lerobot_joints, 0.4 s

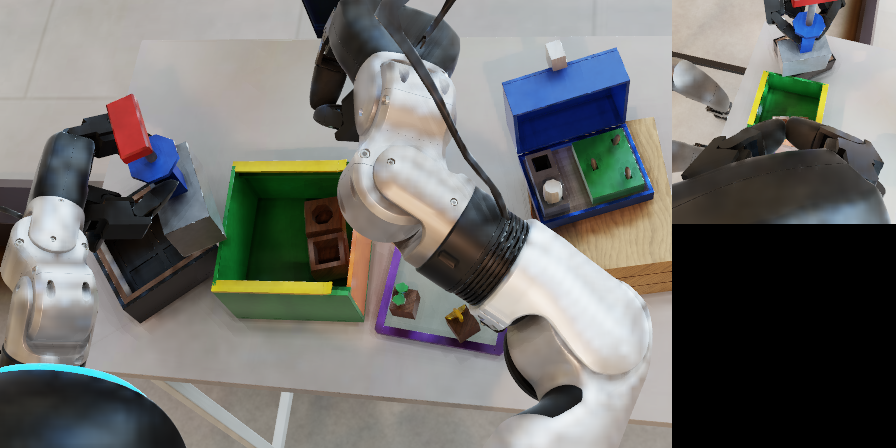R joints -73 -32 41 -2 -8 70 37, 361 -9 251, -16 63 -76, 97 24 -1, 0, tips -18 87 123, -17 91 119, -51 43 53. L joints -27 22 -5 -17 27 70 -16, 354 155 165, 39 -72 -58, 89 45 4, 19, tips 19 69 125, 15 90 124, 47 33 51. Camera 1 -199 854, 40 25 -88, 12 -97 -23
{"right_j1.pos": -72.9, "right_j2.pos": -31.7, "right_j3.pos": 41.1, "right_j4.pos": -2.2, "right_j5.pos": -8.0, "right_j6.pos": 69.7, "right_j7.pos": 37.3, "right_grip.pos": 0, "right_thumb_x.pos": -18.5, "right_thumb_y.pos": 87.2, "right_thumb_z.pos": 123.3, "right_index_x.pos": -17.1, "right_index_y.pos": 91.1, "right_index_z.pos": 118.8, "right_middle_x.pos": -50.7, "right_middle_y.pos": 42.6, "right_middle_z.pos": 53.3, "left_j1.pos": -27.0, "left_j2.pos": 21.7, "left_j3.pos": -5.2, "left_j4.pos": -17.0, "left_j5.pos": 27.0, "left_j6.pos": 69.6, "left_j7.pos": -16.4, "left_grip.pos": 20, "left_thumb_x.pos": 19.2, "left_thumb_y.pos": 69.0, "left_thumb_z.pos": 124.8, "left_index_x.pos": 14.8, "left_index_y.pos": 90.1, "left_index_z.pos": 123.6, "left_middle_x.pos": 47.1, "left_middle_y.pos": 33.2, "left_middle_z.pos": 50.7}

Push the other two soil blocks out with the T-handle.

{"right_j1.pos": -72.9, "right_j2.pos": -31.7, "right_j3.pos": 41.1, "right_j4.pos": -2.2, "right_j5.pos": -8.0, "right_j6.pos": 69.7, "right_j7.pos": 37.3, "right_grip.pos": 0, "right_thumb_x.pos": -18.5, "right_thumb_y.pos": 87.3, "right_thumb_z.pos": 123.2, "right_index_x.pos": -17.1, "right_index_y.pos": 91.1, "right_index_z.pos": 118.8, "right_middle_x.pos": -50.7, "right_middle_y.pos": 42.6, "right_middle_z.pos": 53.3, "left_j1.pos": -29.5, "left_j2.pos": 19.3, "left_j3.pos": -12.9, "left_j4.pos": -17.2, "left_j5.pos": 26.2, "left_j6.pos": 65.8, "left_j7.pos": -18.2, "left_grip.pos": 0, "left_thumb_x.pos": 19.3, "left_thumb_y.pos": 69.3, "left_thumb_z.pos": 124.5, "left_index_x.pos": 14.9, "left_index_y.pos": 90.5, "left_index_z.pos": 123.7, "left_middle_x.pos": 47.1, "left_middle_y.pos": 33.2, "left_middle_z.pos": 50.7}
